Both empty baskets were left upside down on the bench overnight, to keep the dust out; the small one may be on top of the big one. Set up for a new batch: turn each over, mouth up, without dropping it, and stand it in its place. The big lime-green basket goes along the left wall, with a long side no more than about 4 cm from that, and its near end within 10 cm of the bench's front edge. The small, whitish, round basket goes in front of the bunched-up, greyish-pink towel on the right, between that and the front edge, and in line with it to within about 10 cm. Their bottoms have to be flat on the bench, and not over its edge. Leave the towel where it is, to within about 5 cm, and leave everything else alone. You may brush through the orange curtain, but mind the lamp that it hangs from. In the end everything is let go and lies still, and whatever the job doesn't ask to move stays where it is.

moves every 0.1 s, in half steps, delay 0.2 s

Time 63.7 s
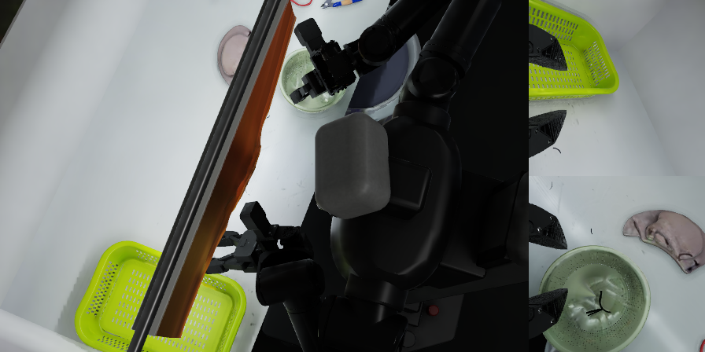C577 R532888397480597513586511550051e614791429 L466878297414550505534550580050e546855223

R508500494
R511500495501500502500
R507500497
R509502496500500504500
R508500494
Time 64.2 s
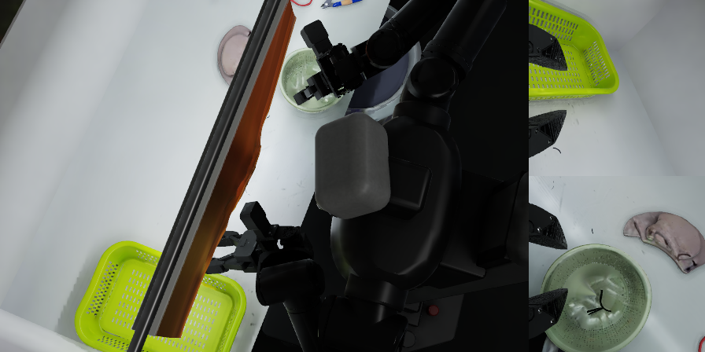C577 R534888396477596514585513551051e617791427 L466878297414550505534550580050e546855223

R510502493
R503500497
hold
hold
hold
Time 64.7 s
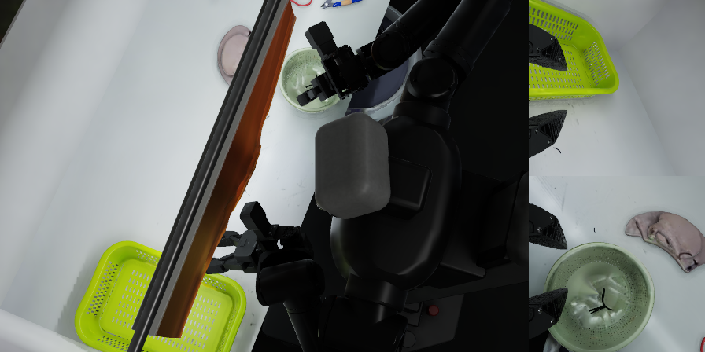C577 R535888396475596514585515551051e620790426 L466878297414550505534550580050e546855223

hold
hold
hold
hold
hold
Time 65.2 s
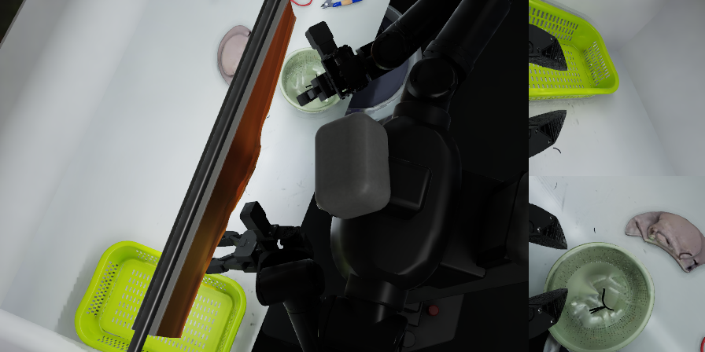C577 R535888396475596514585515551051e620790426 L466878297414550505534550580050e546855223

hold
hold
hold
hold
hold
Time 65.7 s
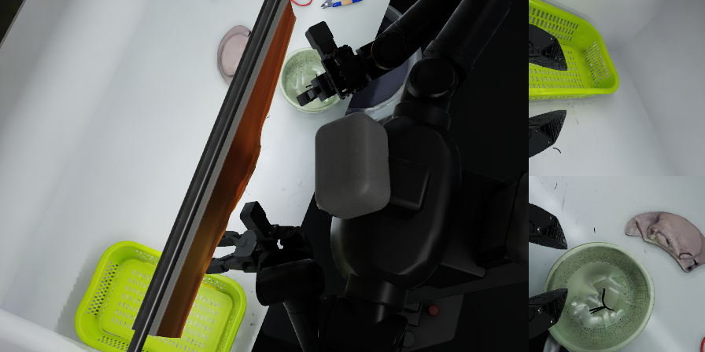C577 R535888396475596514585515551051e620790426 L466878297414550505534550580050e546855223

done
